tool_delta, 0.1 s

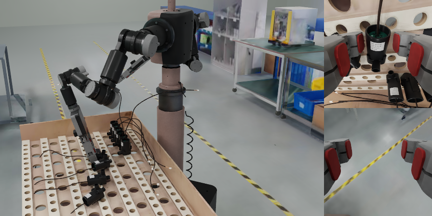R -284 703 2541, -70 65 29, 38 -1 93, 106. L -340 858 1637, 28 96 1, -17 4 98, 65. Base. Camera 896, 0 34 94, 100 0 0

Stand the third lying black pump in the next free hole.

L499499502500500501502
